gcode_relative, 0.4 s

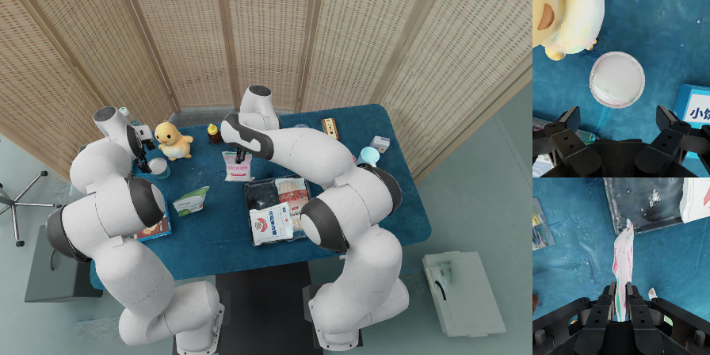R 529 84 194, -20 29 -94, -97 6 23, 9. L 565 474 128, -1 0 -100, -93 -37 1, 85. Camera 12 -8 1170, 40 -1 -91, -4 -100 -1

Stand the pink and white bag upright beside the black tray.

T1 G91 G1 X-37.6 Y-45.9 Z7.8 A-0.3 B-0.2 C-2.9 S0.0
T2 G91 G1 X0.0 Y0.0 Z0.0 A0.0 B0.0 C0.0 S85.0
